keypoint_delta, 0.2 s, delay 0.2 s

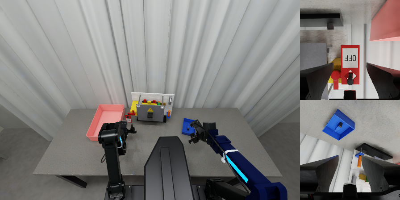R 295 753 417, -9 78 62, -91 19 -37, 44. L -190 841 551, 10 25 96, -99 -1 10, 67. Camera 996, -1 72 70, 100 1 0

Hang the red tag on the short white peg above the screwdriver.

R500500500504499502496501498 L501501515495501499504501499
